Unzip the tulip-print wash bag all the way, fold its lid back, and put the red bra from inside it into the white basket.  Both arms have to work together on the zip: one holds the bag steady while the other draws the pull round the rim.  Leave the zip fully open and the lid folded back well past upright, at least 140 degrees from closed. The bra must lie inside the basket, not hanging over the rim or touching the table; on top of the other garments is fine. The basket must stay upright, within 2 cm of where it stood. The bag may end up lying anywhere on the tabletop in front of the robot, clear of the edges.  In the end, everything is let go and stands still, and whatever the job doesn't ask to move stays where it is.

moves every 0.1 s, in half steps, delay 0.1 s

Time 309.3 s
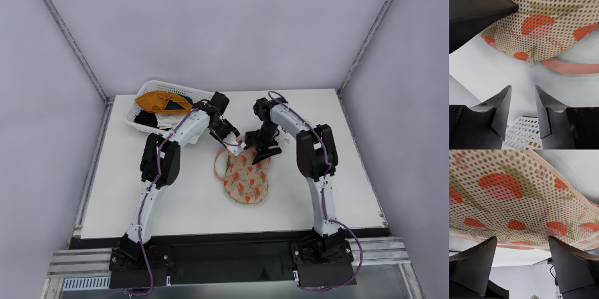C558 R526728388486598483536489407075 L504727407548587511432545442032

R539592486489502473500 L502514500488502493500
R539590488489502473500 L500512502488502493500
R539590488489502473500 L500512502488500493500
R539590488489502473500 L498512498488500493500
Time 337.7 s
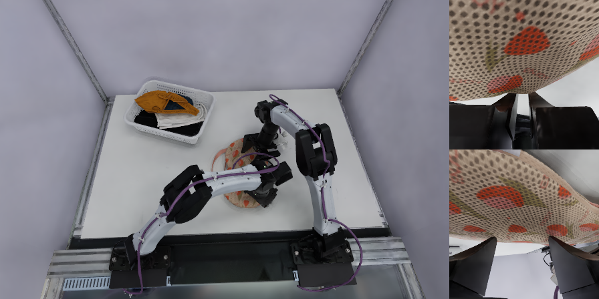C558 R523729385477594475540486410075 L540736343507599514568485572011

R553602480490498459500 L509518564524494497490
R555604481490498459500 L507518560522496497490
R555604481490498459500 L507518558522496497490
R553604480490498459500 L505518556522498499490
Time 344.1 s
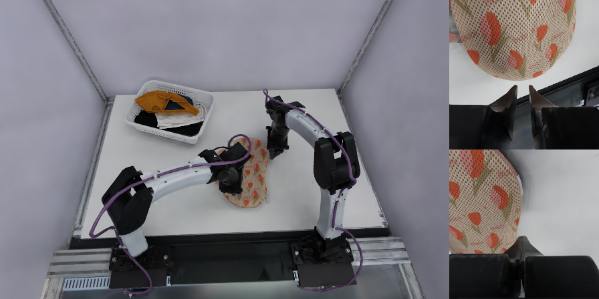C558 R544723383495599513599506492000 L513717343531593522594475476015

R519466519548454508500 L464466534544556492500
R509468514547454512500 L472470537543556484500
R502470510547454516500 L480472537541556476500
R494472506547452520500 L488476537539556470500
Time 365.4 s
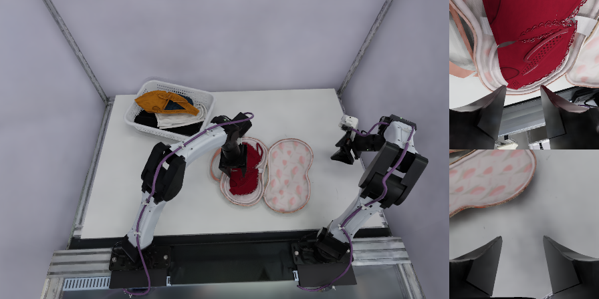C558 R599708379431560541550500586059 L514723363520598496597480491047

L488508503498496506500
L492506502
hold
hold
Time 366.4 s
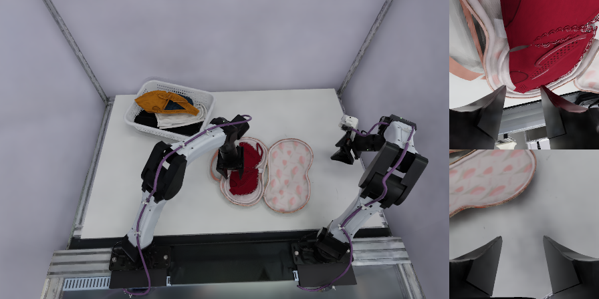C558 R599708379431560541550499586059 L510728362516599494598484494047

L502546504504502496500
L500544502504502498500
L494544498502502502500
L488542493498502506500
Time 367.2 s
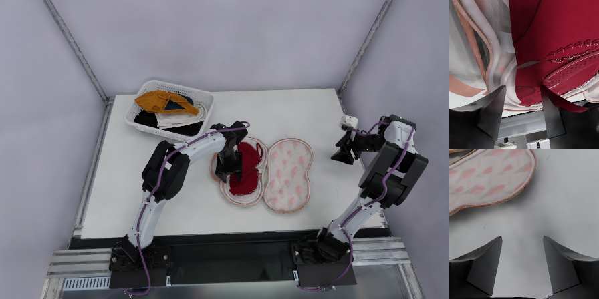C558 R599708379431560541550499586059 L510734363516599495598484494047

L480544489496502510500
L479548487495502512500
L479546487495502512500
L479546487495502512500
L479546487495502512500
L479546487495502512500
L479546487495502512500
L479546487495502512500
L479546487495502512500
L479546487495502512500
L479546487495502512460
L479546487495502512460
L475546487495502514464
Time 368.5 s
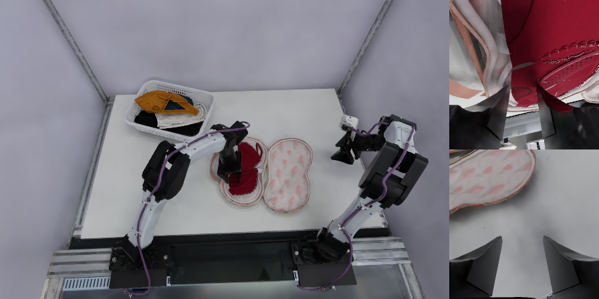C558 R599708379431560541550499586060 L510734363517598494598482494022

L477548487497502514479
L481550487497504514486
L485550487499504512489
L485550487499504512489
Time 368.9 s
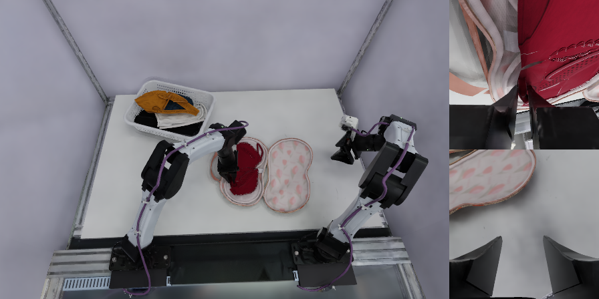C558 R599708379431560541550499586060 L509734363517598493598483495011

L485550487499504512489
L485550487499504512490
L485550487499504512490
L483550487499504512490
L485550487499504512490
L485550487499504512490
L485550487499504512490
L485550487499504512490
L485550487499504512490
L488534491500504508490
L494520496500502504490
L496504498500500502490
L500488500500500500490
L500472500
L500458500
L500446500
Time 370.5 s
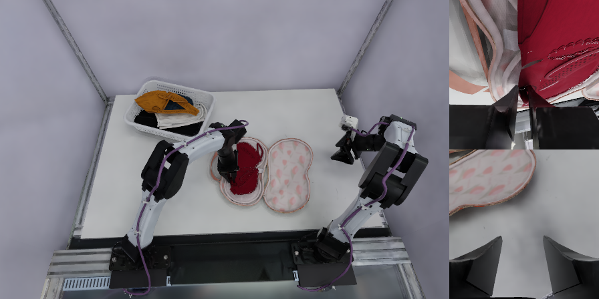C558 R599708379431560541550499586060 L510732363516598493598483495011

L500438500
L492406502516500497490
L486374505530498493490
L477346513545496488490
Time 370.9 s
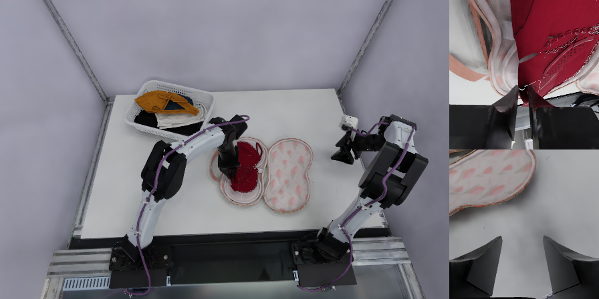C558 R599708379431560541550499586060 L509725364516599496599484495011

L475324517553496484490
L463342526551498488490
L454370538546498494490
L439402561540500500490
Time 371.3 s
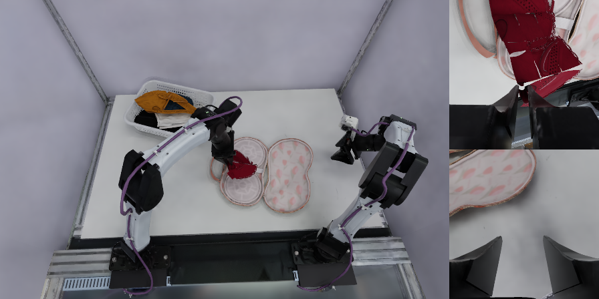C558 R599708379431560541550499586060 L506699368524595520597477493011

L428410583540502502490
L430410589542504502490
L434408583542508500490
L443412571540510502490
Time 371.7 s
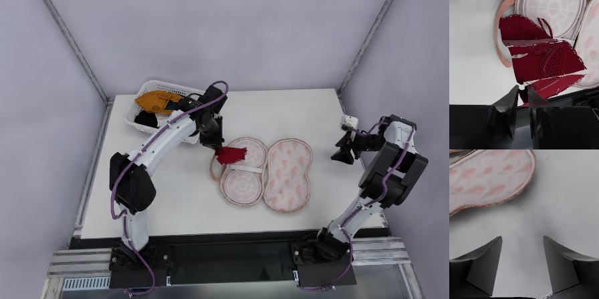C558 R599708379431560541550499586060 L495692381520592533598481493011

L449412568538512500490
L451410570538512498490
L451412570538510498490
L449418572538510500490
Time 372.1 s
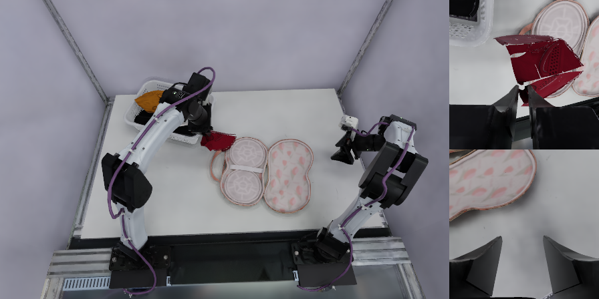C558 R599708379431560541550499586060 L486684391520588543598483489011

L450424574540510500490
L454428576540510500490
L454436582540510500490
L454436588540508502490
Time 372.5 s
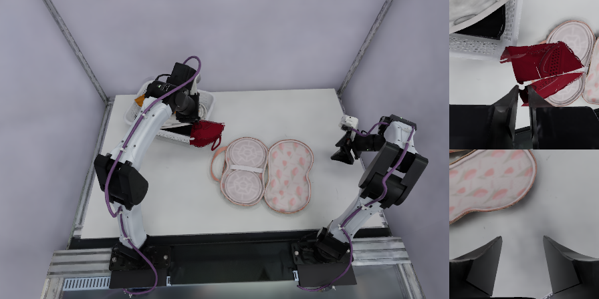C558 R599708379431560541550499586060 L477680398518585550598486488011

L458440592540508502490
L456454594538506504490
L453470596536506506490
L451478596536504508490
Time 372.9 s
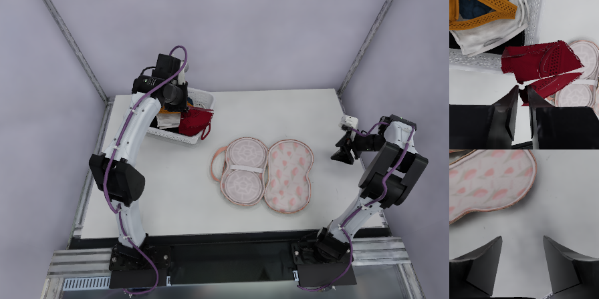C558 R599708379431560541550499586060 L467675408515579560599490487011

L451476598538504510490
L451472600538504510490
L449474600538504510490
L445474602538502510490
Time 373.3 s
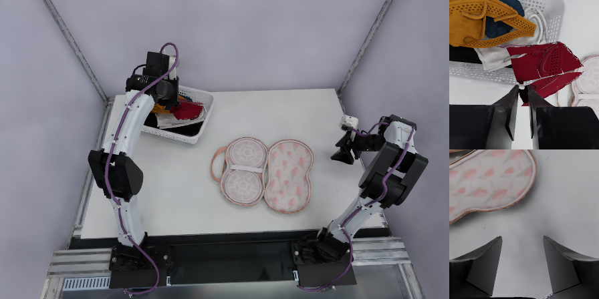C558 R599708379431560541550499586060 L457677420511574566599497488011

L441470603540502510490
L443464603542502510490
L445462606543502512490
L447464606545502512490
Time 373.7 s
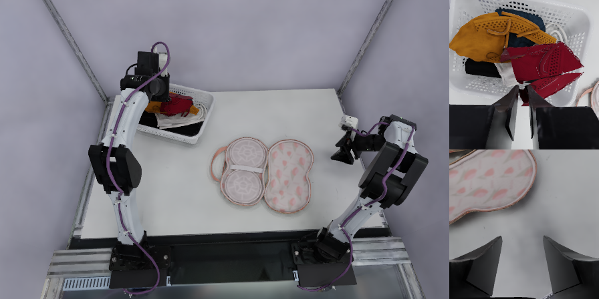C558 R599708379431560541550499586060 L446681430505569572600502491011

L451466600543502512490
L457484596537502512490
L464504590530502509490
L474512583524502509490
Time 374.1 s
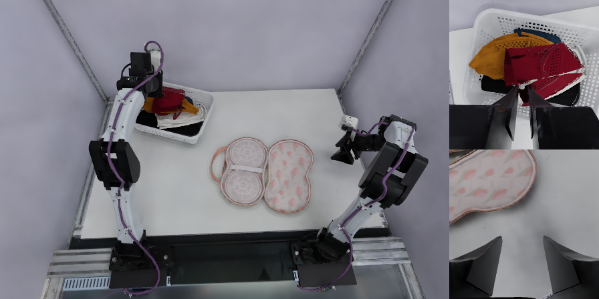C558 R599708379431560541550499586060 L438685440502564577599507492011

L482522575520502507490
L489524570520504507490
L491522566520504505490
L493504558520504505490
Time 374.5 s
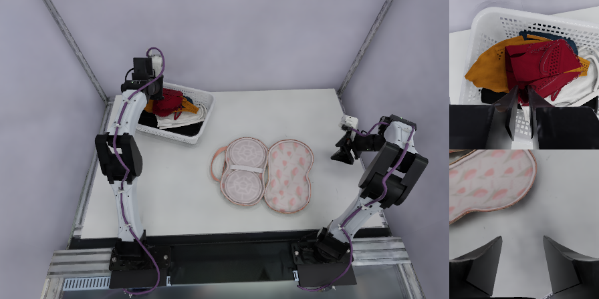C558 R599708379431560541550499586060 L436696447500565576599509492011

L496504548516502503490
L498500538516504503490
L498506534514504503490
L499506528512504503490
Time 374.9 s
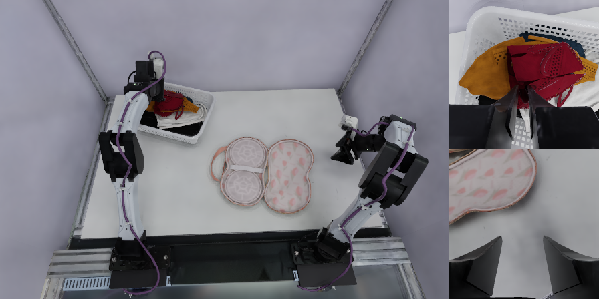C558 R599708379431560541550499586060 L435700449500565576599509492011

L501518524508504502490
L501524522506504504490
L501528520504504504490
L499530518
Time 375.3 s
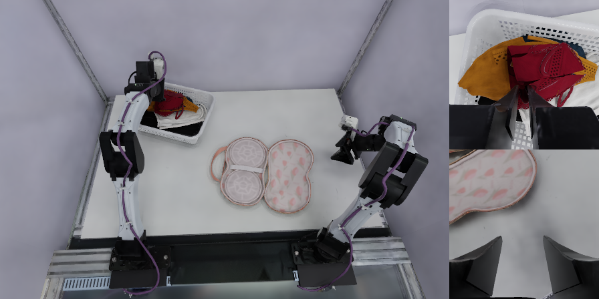C558 R599708379431560541550499586060 L435701450500564577599509492011

L501534516502504504490
L501540516500504504490
L499544514
L499544512498504504490
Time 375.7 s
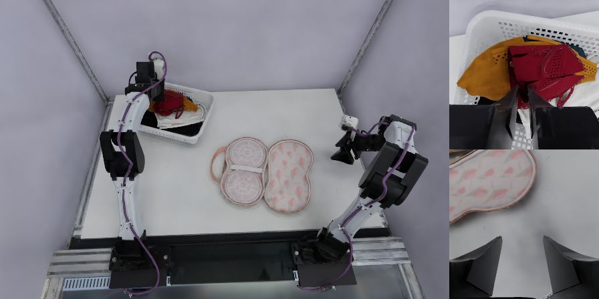C558 R599708379431560541550499586060 L435702451500564577599509492011

L500542510
L500540510
L500536510
L500530510
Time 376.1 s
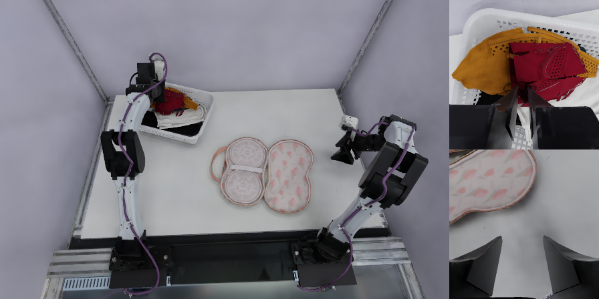C558 R599708379431560541550499586060 L435704451500565576599509492011

L500518508
L500512508
L500512508
L500512508
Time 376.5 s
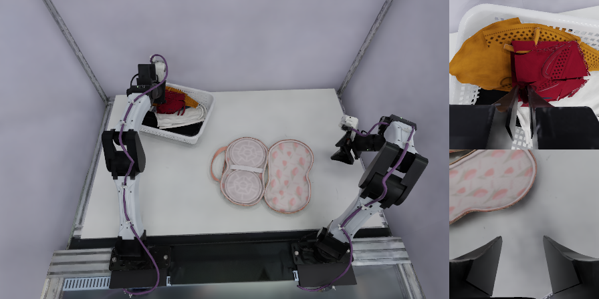C558 R599708379431560541550499586060 L435706451500566575599510492011

L500512508
L500512508
L500512508
L500512508
L502512508
L502512508
L502510508
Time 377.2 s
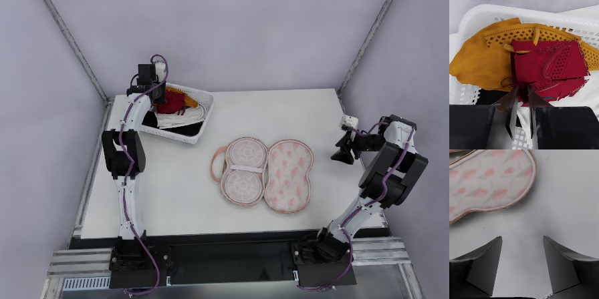C558 R599708379431560541550499586060 L435706452500566576599510491011

L502510508
L502510508
L502510508
L502510508
L502510506
L502508506
L502508506
L502508506
L502508506
L502508506
L502508506502500500540
L502508506502500500540
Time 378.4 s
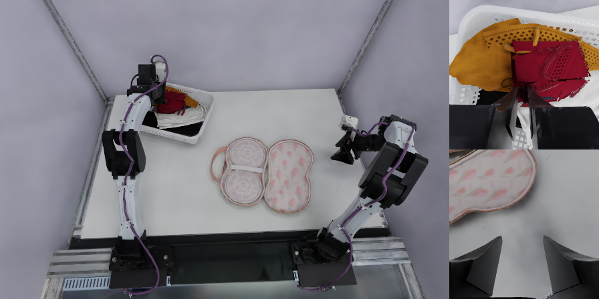C558 R599708379431560541550499586060 L435706452500565576599511491013

L502508504500500500534
L502508500
hold
L502492500
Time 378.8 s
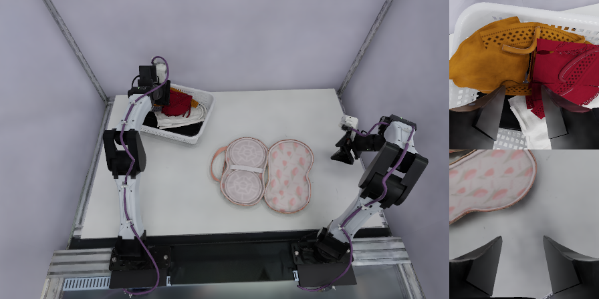C558 R599708379431560541550499586060 L435708452500566575599511491049

L502492500
L495452486504500500500
L485414469508500502500
L474384447508498502500
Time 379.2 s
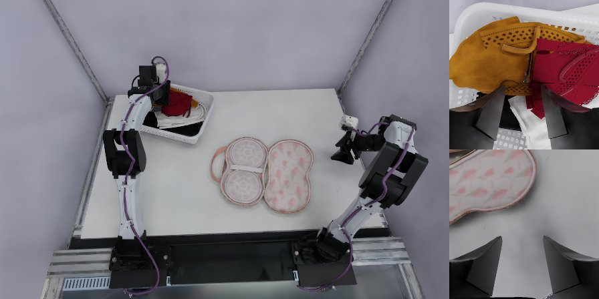C558 R599708379431560541550499586060 L435708452500566575599511491049

L465356426510498504500
L469362440512498503500
L469376436508498504500
L473408427500498504500
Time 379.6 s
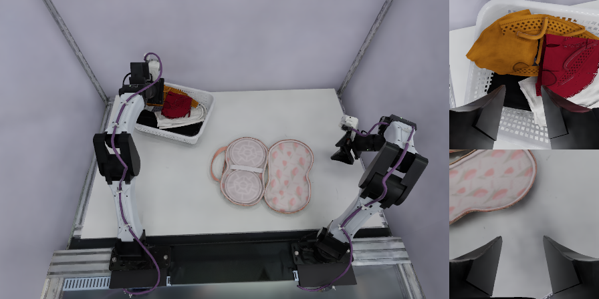C558 R599708379431560541550499586060 L429694445497563577599513493049

L476442413492500506500
L471448401488498505500
L467438400492498506500
L466430406494498506500
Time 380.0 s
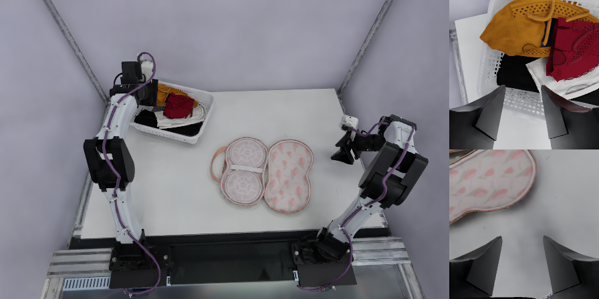C558 R599708379431560541550499586060 L425692434496569572599514492049

L475436427
L481444435498500506500
L487456441
L487464439496500504500
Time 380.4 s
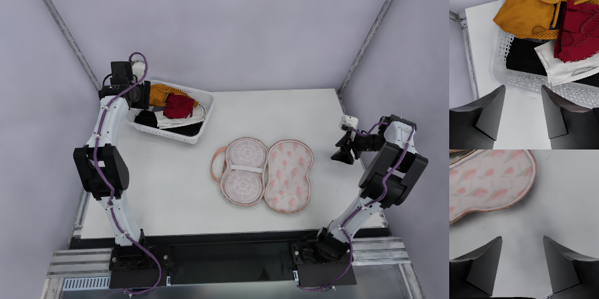C558 R599708379431560541550499586060 L422687426494570571598516493049

L487460445
L488454451500498502500
L490454457
L494458460500500502500
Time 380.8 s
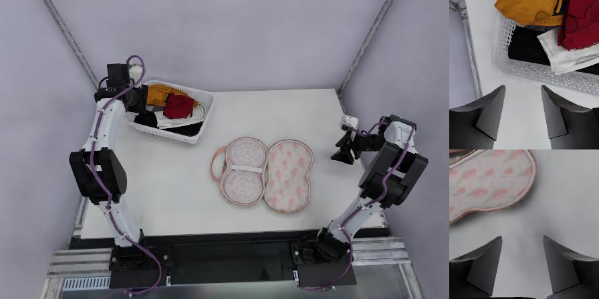C558 R599708379431560541550499586060 L420686421493572569598517493049

L494462460
L494462460500500502500
L494462460
L496462466
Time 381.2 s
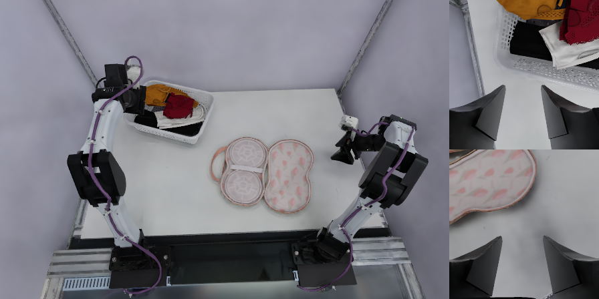C558 R599708379431560541550499586060 L419686419492573568598518492049

L497464472
L501464476
L501466478
L501466478
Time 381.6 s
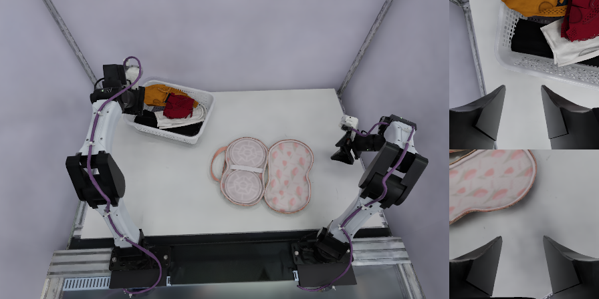C558 R599708379431560541550499586060 L418685417492573567598518492049

L501466478
L503466480
L503466480
L501466480
L501466480
L501466478
L503466478
L503466480
L501466480
L501466480
L501466480
L503466480
L503466480
L503468482
L501474484
L501480486
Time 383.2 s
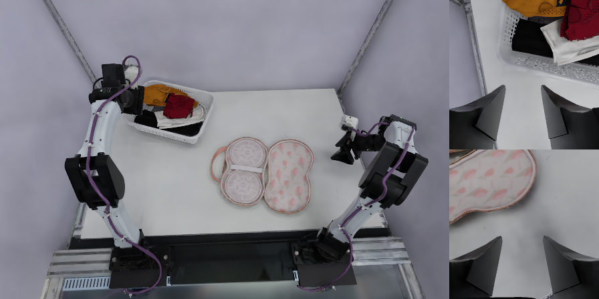C558 R599708379431560541550499586060 L418684417492573568598518493049

L501480486
L501480486
L501480486
L501480486
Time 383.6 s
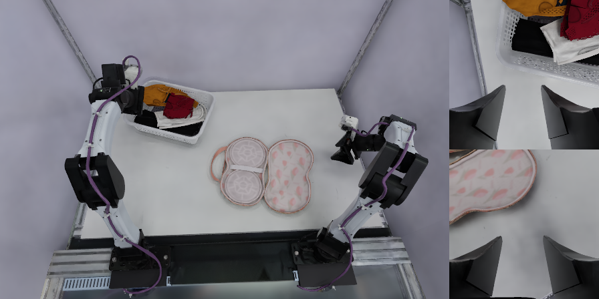C558 R599708379431560541550499586060 L418684416492573568598518493049

L503480486
L501480486
L501480486
L501480488
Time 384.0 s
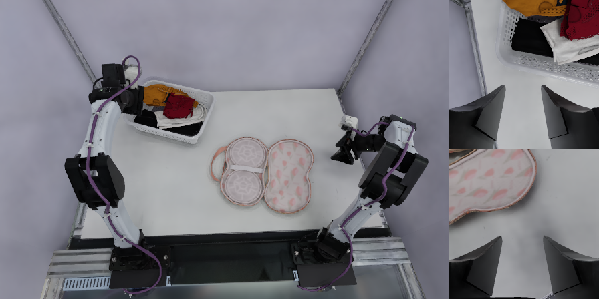C558 R599708379431560541550499586060 L418684416492573568598518493049

L503480488
L503480488
L501480488
L501480488
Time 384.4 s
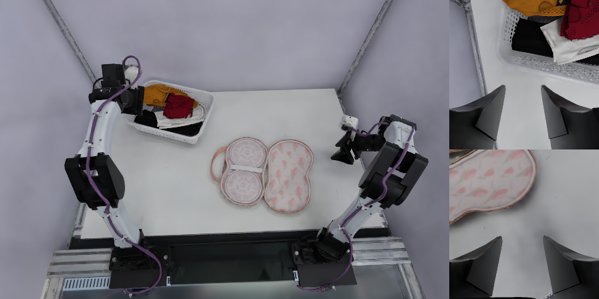C558 R599708379431560541550499586060 L418684416492573568598518493049

L501478488
L503480488
done
